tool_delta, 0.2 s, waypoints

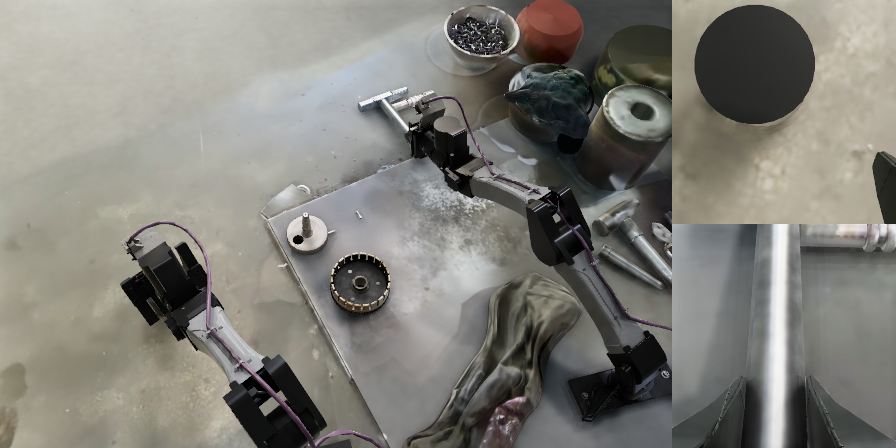R 188 1173 966, -40 26 88, 91 -2 42, 25. L -332 1084 502, -52 61 60, 76 1 65, 86. Camera 1219, 0 86 51, 100 0 0

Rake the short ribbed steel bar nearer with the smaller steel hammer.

R492510465494494505475 L500500500500500500501
